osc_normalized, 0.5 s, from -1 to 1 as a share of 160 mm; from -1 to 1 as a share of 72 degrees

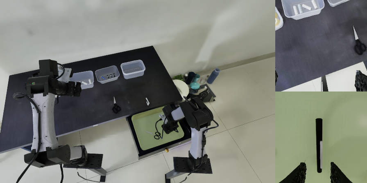R 241 -212 -121, -1 -1 -100, 51 -86 0, 32. L 278 352 316, 51 0 -86, -2 -100 -1, 94. Camera -138 17 960, 55 0 -84, 3 -100 2

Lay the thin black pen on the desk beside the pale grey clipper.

[-0.009, 0.000, -0.086, -0.001, 0.001, -0.001, 0.35, 0.000, 0.000, 0.000, 0.000, 0.000, 0.000, -1.00]
